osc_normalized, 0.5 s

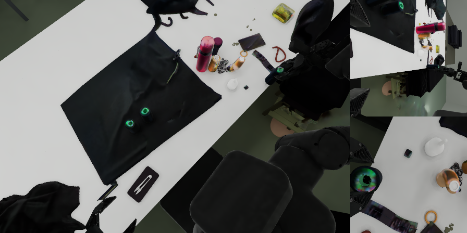R 157 -664 124, 30 14 -94, 40 -92 -1, 47. L 221 240 253, 3 -91 -41, -100 -3 0, 100. Camera 195 31 994, 18 -18 -97, -71 -71 0

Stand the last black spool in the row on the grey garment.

[0.118, 0.190, 0.517, 0.000, 0.000, 0.000, 0.97, 0.000, 0.000, 0.000, 0.000, 0.000, 0.000, -0.85]
